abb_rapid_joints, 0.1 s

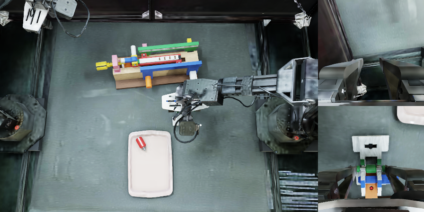R joints -10 13 25 1 51 -101, 61 -112 37, 0 0 -100, -2 100 0, 51. L joints 58 -9 14 0 79 70, 283 306 229, 9 -6 -99, -97 21 -10, 29. Camera -180 -17 993, 25 -1 -97, 1 -100 1
T_ROB_R: MoveAbsJ [-9.6,12.9,24.8,0.9,51.4,-100.6], vmax, fine, tool0;
T_ROB_R: g_MoveTo 50.8;
T_ROB_L: MoveAbsJ [58.3,-9.3,14.0,0.3,79.3,69.6], vmax, fine, tool0;
T_ROB_L: g_MoveTo 28.8;

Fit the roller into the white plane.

T_ROB_R: MoveAbsJ [-9.5,13.1,25.0,1.0,51.0,-100.7], vmax, fine, tool0;
T_ROB_R: g_MoveTo 10.5;
T_ROB_L: g_MoveTo 29.9;
